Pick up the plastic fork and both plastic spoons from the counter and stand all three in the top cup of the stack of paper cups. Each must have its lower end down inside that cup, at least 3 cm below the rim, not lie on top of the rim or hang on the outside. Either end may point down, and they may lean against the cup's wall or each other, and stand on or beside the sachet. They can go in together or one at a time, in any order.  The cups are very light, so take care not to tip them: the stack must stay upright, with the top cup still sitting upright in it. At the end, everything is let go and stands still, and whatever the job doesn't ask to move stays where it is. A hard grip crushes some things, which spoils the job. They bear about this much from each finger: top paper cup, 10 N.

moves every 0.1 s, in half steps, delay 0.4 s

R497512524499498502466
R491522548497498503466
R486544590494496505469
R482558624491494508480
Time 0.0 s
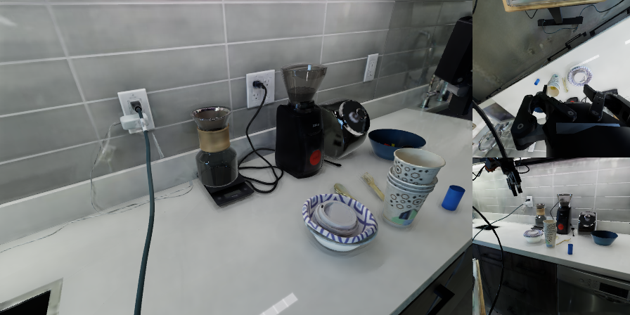C528 R577525319518597518402517505088e593460189

R483570650489492509490
R484578665487490508500
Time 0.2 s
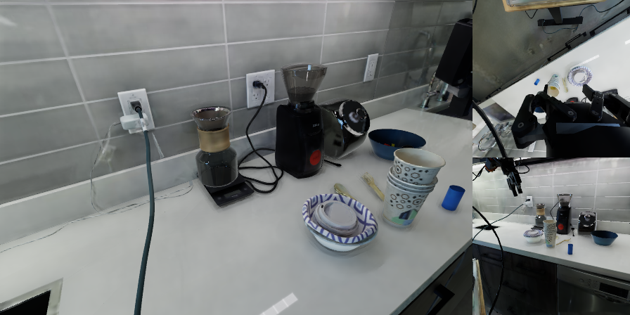C528 R577525319518597518402517504080e593459190

R487584670487490508500
R487586670487490508500
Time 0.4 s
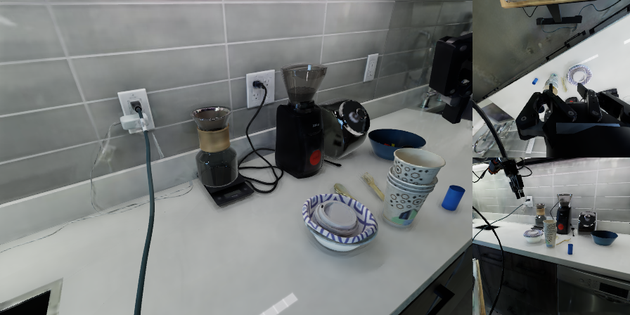C528 R575529324516597518401515503059e593457195

R487588668487488508500
R488590664487488508500
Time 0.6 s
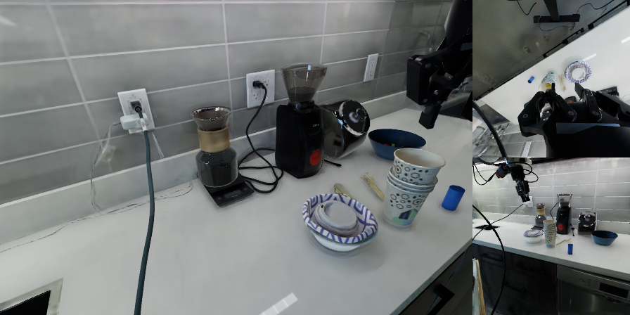C528 R574532330514598517401513502054e593454203

R492594661486488510500
R495598658486488510500
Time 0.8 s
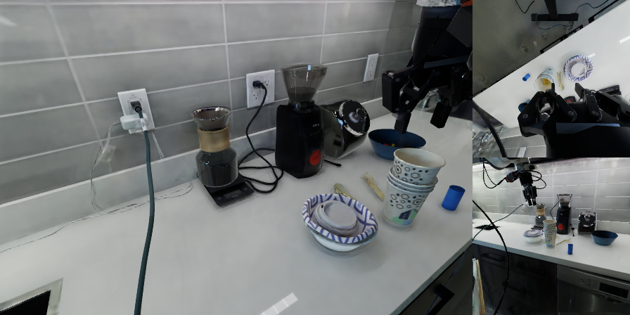C528 R573541344510599513401511500054e593451220

R500604653486488510500
R503610652486486510500
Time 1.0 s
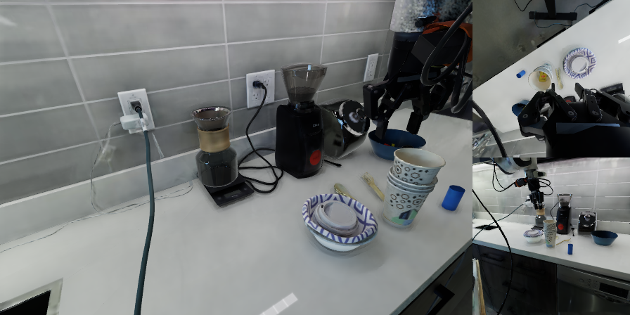C528 R572546352509599511400509498054e594451231

R508616643486486512500
R510618635484486512500
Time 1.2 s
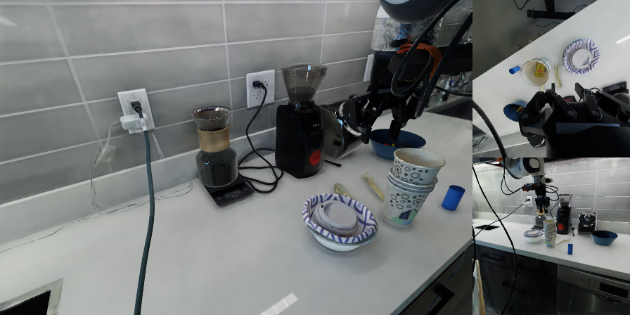C528 R571555364505600506400506495054e595454248

R512610615484486512500
R512598596482488511500
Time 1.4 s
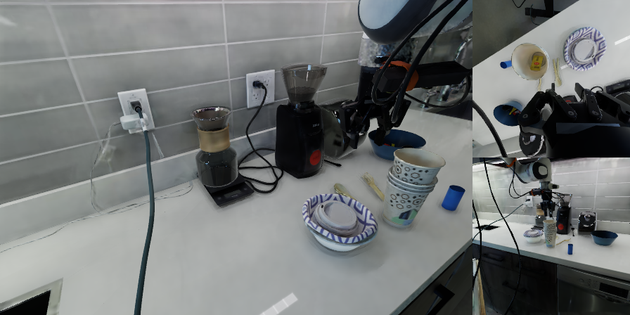C528 R571563373502600503400502492054e597458261

R509574572484488510500
R506552554487490508500
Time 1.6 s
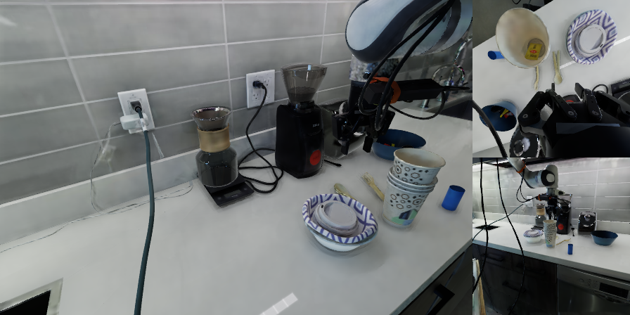C528 R571572383499600499401499489054e598465273

R503524537492492506500
R501502523494494505500
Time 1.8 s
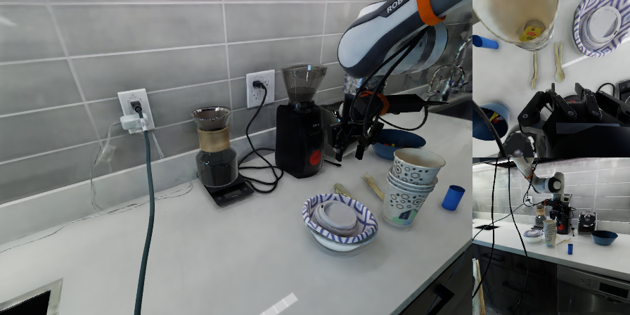C528 R572582390496600495401495487054e599473283

R500490513497496503500
R500484508
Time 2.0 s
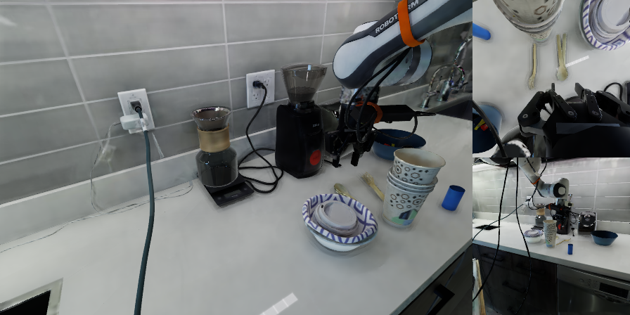C528 R572588393494599492401493485054e600479289

R499484504
R497488501
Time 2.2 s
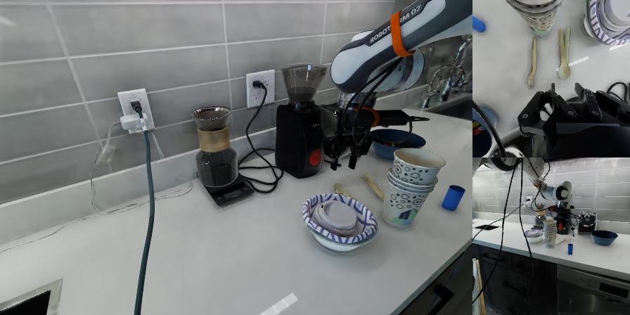C528 R573592396493599489402491484054e600484293

R497492501
hold
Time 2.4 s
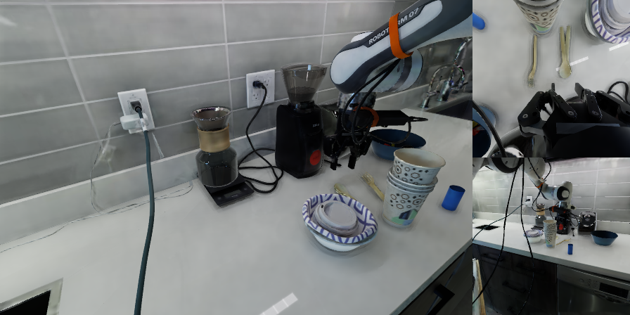C528 R573592398492599489402490484054e600486294

hold
hold
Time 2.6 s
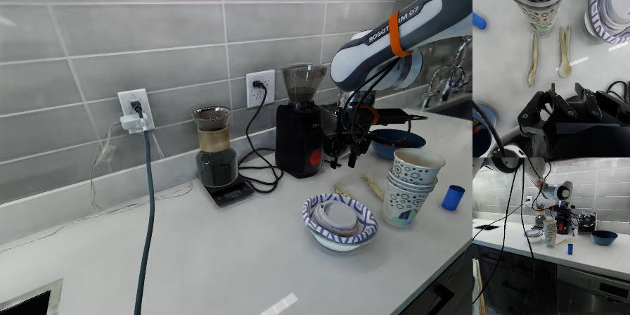C528 R573591398492599488402490483054e600486294

hold
hold
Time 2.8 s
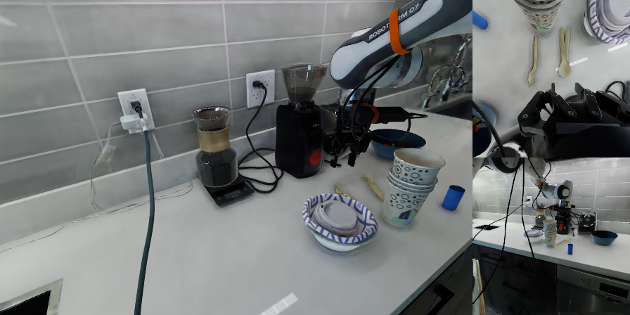C528 R573590398492599488402490482054e600486294

hold
hold
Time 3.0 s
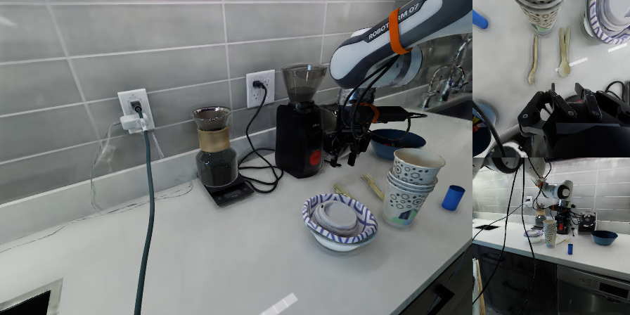C528 R573591398492599488402490482054e600486294

hold
hold
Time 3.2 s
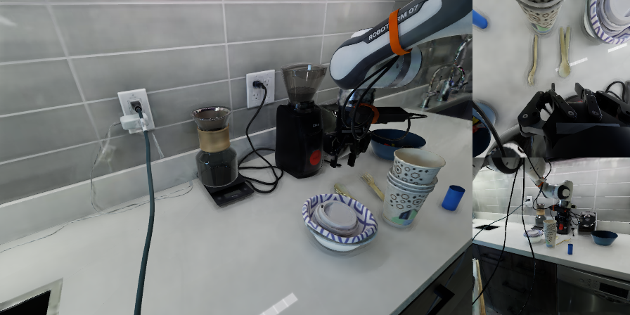C528 R573591398492599488402490482054e600486294

hold
R498514487498500499500
R496530474496500501500
R494552458491498501500
R491568449489498503500
R493570454491498503500
R494566460493500502500
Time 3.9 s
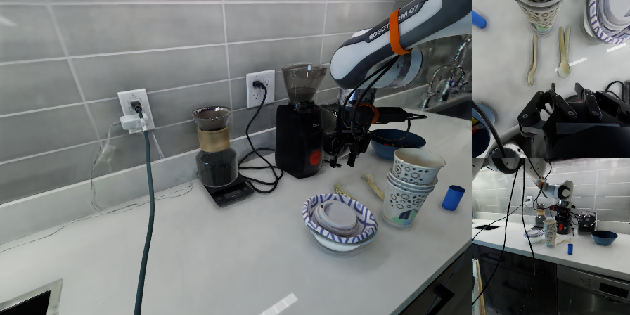C528 R573591398491599487402489483054e601486294

R496552474
R497540482499500502500
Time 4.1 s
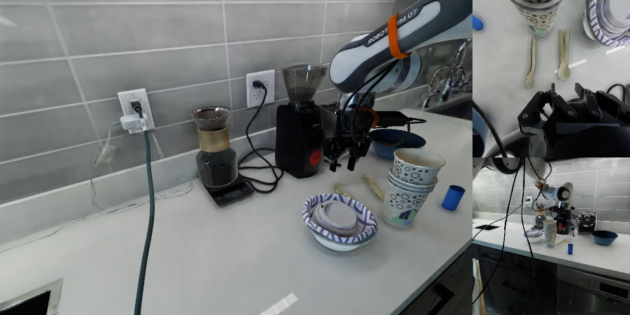C528 R572594395491598485402488482054e601487295

R499524489
R499514496
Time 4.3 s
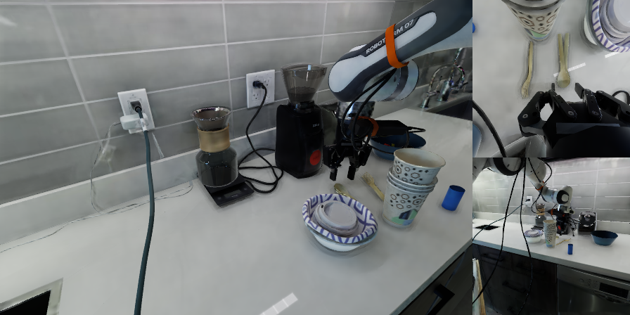C528 R571600391490598481402487482054e601488296

R501508498
R500506500
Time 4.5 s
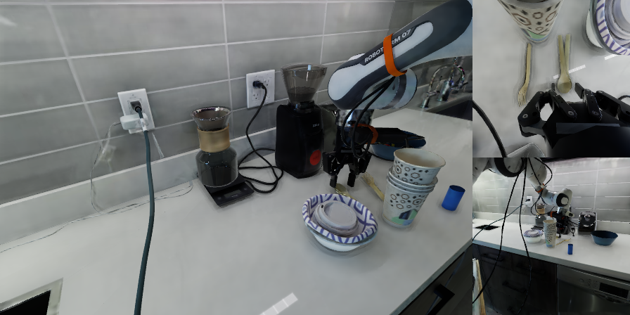C528 R571604389490597479403486482054e601489296

R500506500
R500506500
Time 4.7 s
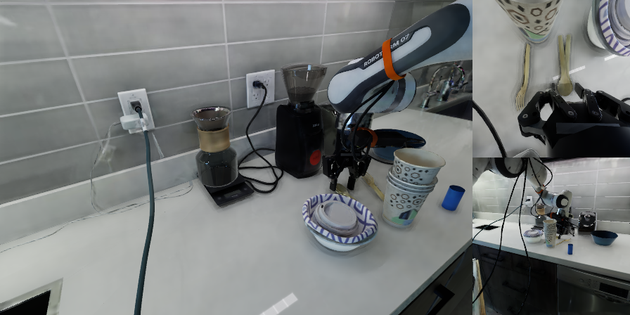C528 R571605388490597478403486482054e601490297

R501504496
R501502496
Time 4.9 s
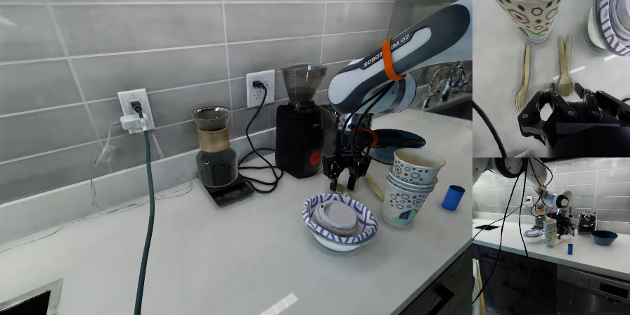C528 R571605388490597478403485482054e601490297

R502502494
R502502494
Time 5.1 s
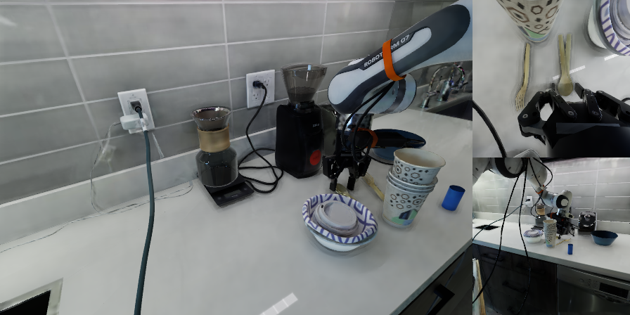C528 R571606389489597478403485482054e601490297

R502502494
R502500494
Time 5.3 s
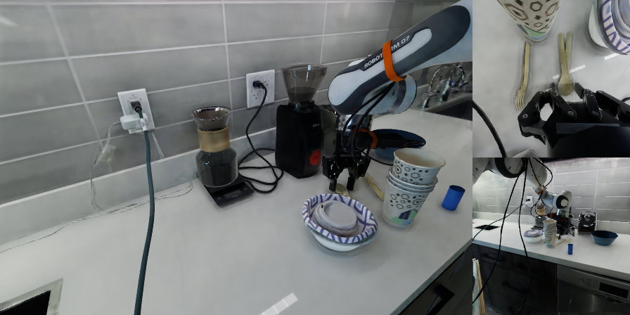C528 R571606389489597479403485482054e601490297

R502500494
R502500494
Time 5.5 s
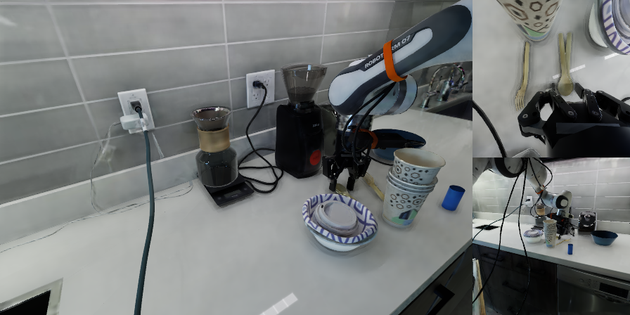C528 R571606389489597480403485482054e601489296

R501500496
hold
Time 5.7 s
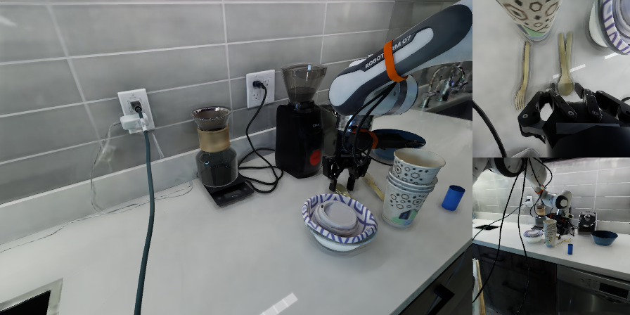C528 R571606389489597480403485482054e601489296

hold
hold
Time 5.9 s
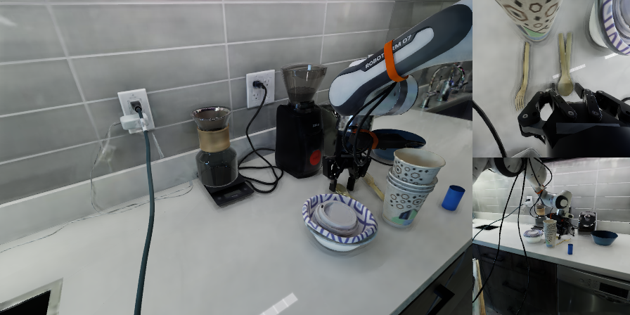C528 R571606389489597480403485482054e601489296

R501502498500500500460
R501502498500500500460
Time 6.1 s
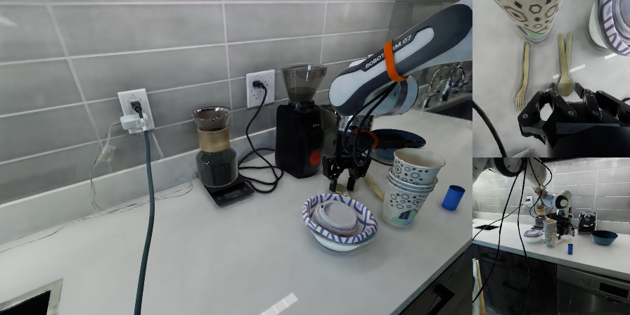C528 R571606388489597480403485482054e601489296

R501502498500500500460
R499502497500500500460
R498482512502504501466
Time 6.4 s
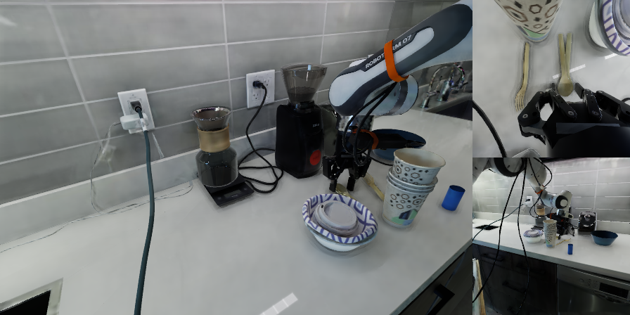C528 R571606388489597480403485482053e601489296

R501460523505508504466
R503416539513518506466
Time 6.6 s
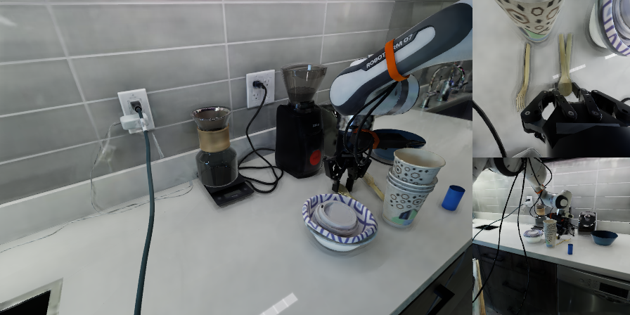C528 R571606388489597480403486482037e602488296

R509372553519526506490
R512328548529536503490
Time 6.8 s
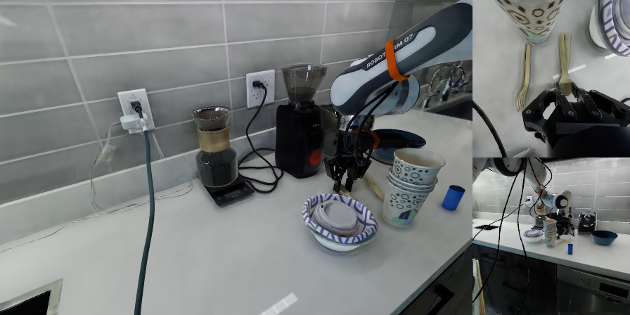C528 R571606388489597480403486483034e602488296

R515304534534542498490
R515298505536546492490
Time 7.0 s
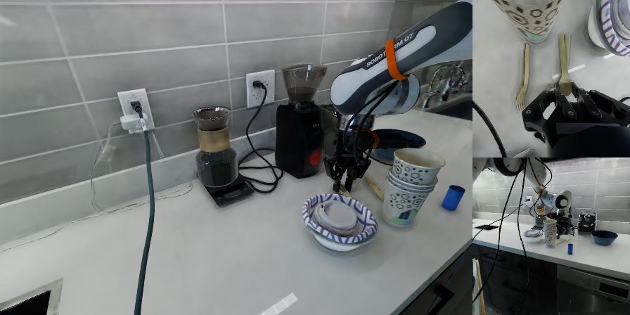C528 R571605389488597481403484484034e602488295

R517300478537550489490
R523310453539552483490
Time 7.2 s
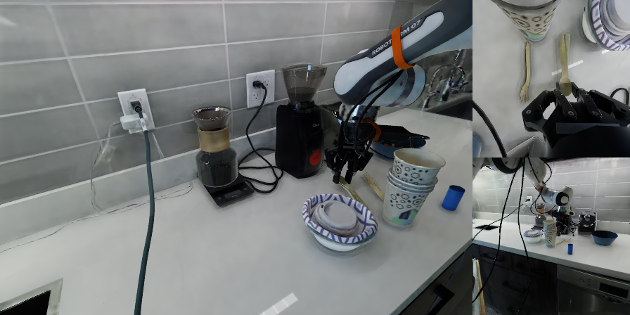C528 R572597392485598486402483489034e602485293

R532318439543552478490
R544332428545552470490
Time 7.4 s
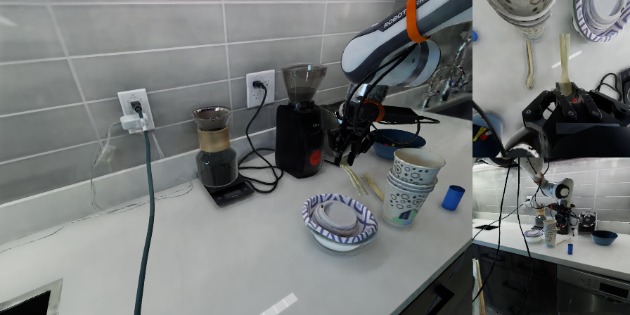C528 R573584397484599496401483497034e602478288

R550340421547552464490
R552356420550550461490
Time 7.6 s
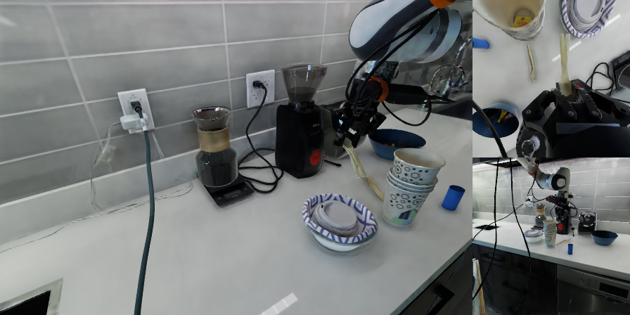C528 R573573397485599504401485505034e602472282

R554366421552548462490
R553386424554546460490
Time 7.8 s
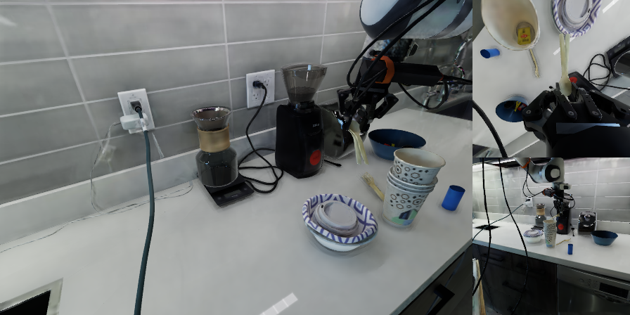C528 R574560394490598514402487516034e600463271

R553398431555544459490
R548418435555540457490
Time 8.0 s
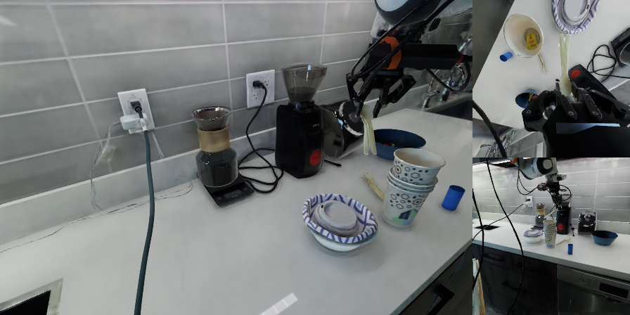C528 R578548390501597525404494527034e598457259

R541432442557536457490
R540450447555534457490
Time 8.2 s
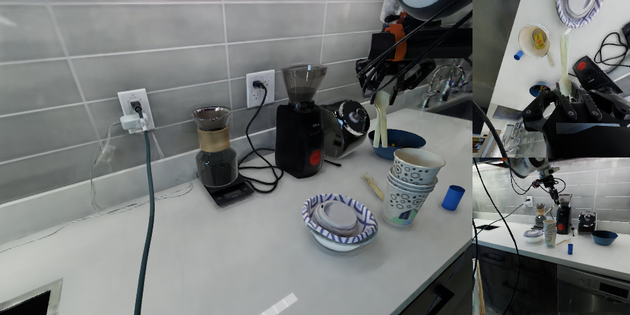C528 R583537382518591537409501541034e596453244

R540460452556532455490
R533470462553528458490
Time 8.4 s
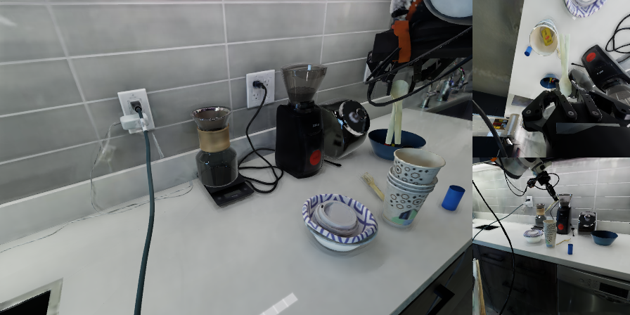C528 R588532377532583545414505552034e594451235

R524474472549522463490
R514474483541516471490
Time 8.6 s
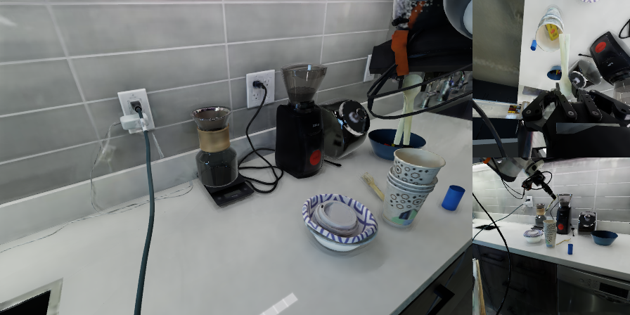C528 R590529372545573552420507559034e593451228

R506470495534510477490
R500462508528506486490
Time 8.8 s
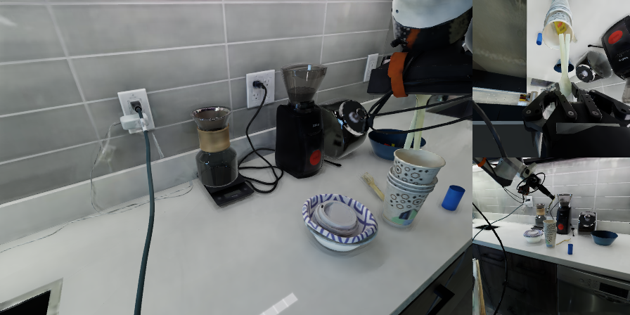C528 R593529367557561555426509567034e590451224

R495458517522502490490
R491456522516500495490
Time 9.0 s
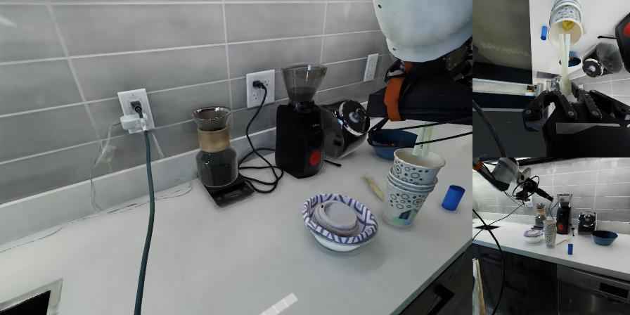C528 R596531363565550557431509572034e588451223

R490456524514500496490
R488456524514500496490
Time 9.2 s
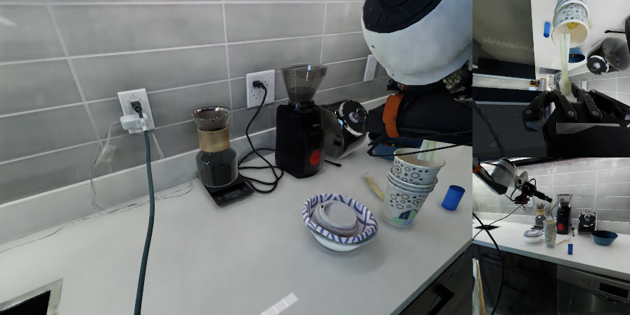C528 R597532361569544557433509574034e587451223

R488456524514500496490
R487460523511498497490
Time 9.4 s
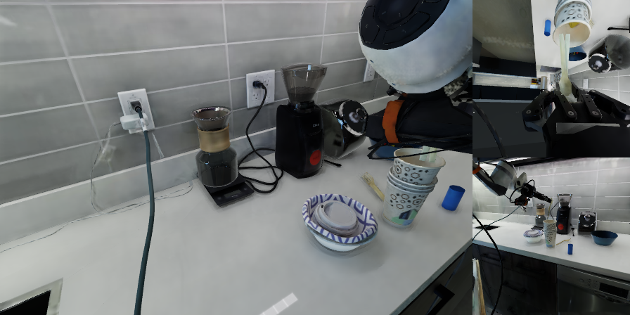C528 R597533360570541558434508575034e587452223

R490472518507498498490
R496484511
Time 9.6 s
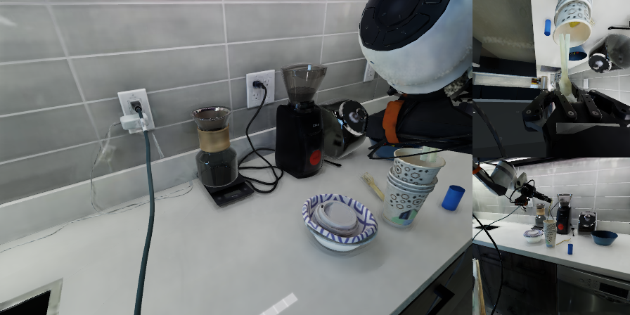C528 R597532361571541558434508575034e587452223

R500496506
R499502502
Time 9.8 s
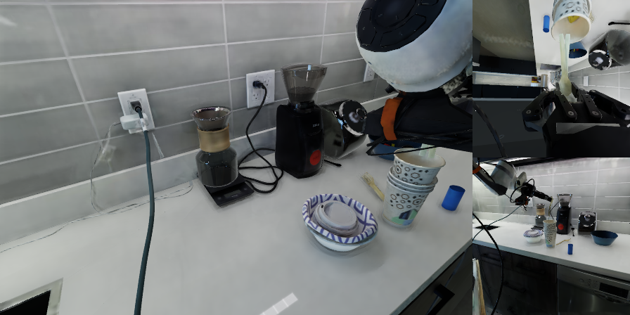C528 R597530362571538559434506575034e587452222

R500504500
R498506499
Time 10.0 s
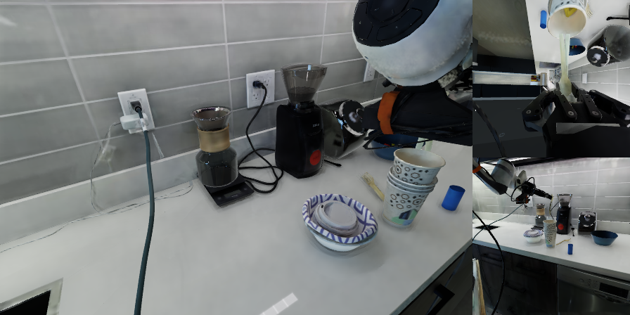C528 R596528363571537560434505575034e587452222

R500506500
R500506500
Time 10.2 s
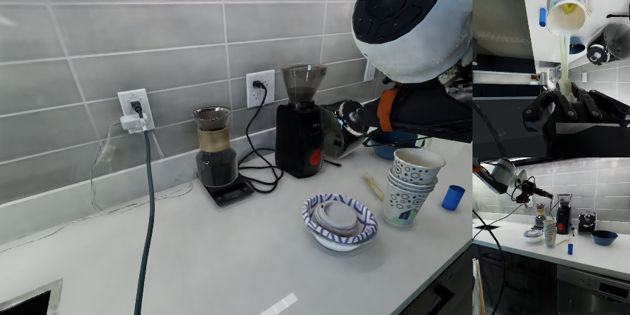C528 R596526363571536560434505575034e587452223

R500506500
R500506500
R500504500
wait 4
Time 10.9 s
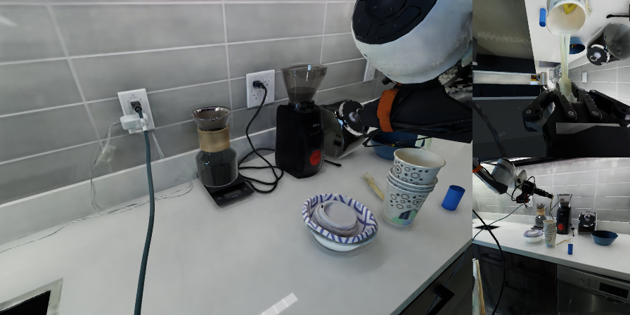C528 R596527363571536560434505575034e587452223

hold
R498514499
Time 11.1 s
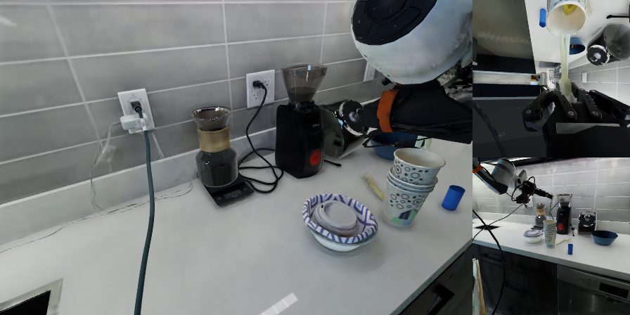C528 R596527363571536560434505575034e587452223

R497530497
R495552494
R494570494
R494580492
R494584494
R494582494
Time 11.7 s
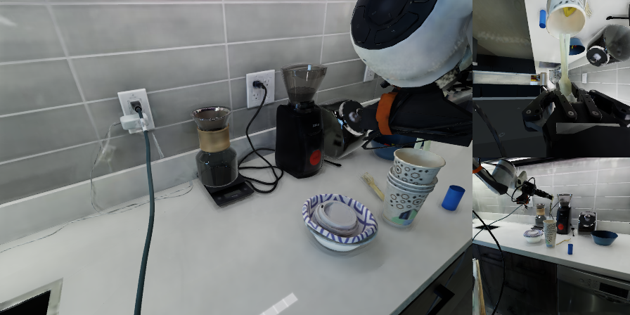C528 R596529363571537560434505575034e587452224

R495580494
R495572496
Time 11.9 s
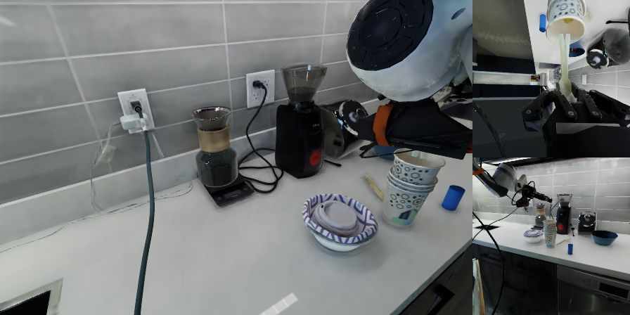C528 R595534363571536560434505575034e587451227

R497564497
R497548497
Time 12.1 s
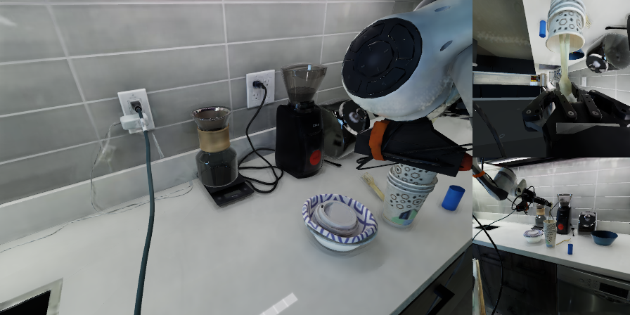C528 R595540362571536560434505575034e588451230

R499538497
R499522497
